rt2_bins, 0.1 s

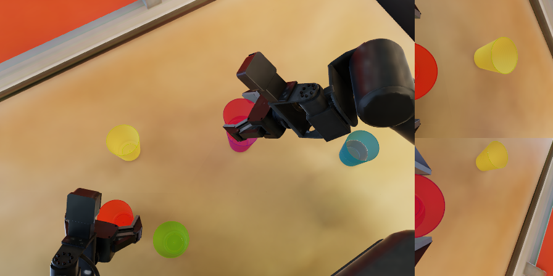R 398 -154 184, 56 33 -76, 50 -86 0, 73. L 370 161 96, 49 -43 -75, -66 -75 0, 107. Camera 167 53 868, 30 -17 -94, -50 -86 0

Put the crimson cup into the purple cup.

0 128 126 127 128 128 128 96 127 128 127 128 128 127 0
